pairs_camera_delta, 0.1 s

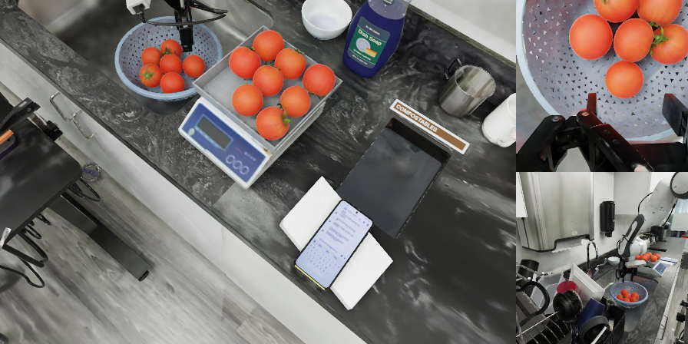R -171 -318 873, -8 42 90, -21 -89 40, 65. Camera 672, 6 -41 -91

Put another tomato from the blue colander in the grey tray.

position x=+9 y=+1 z=+19 rotation rx=+1.0 ry=+0.4 rz=-1.8
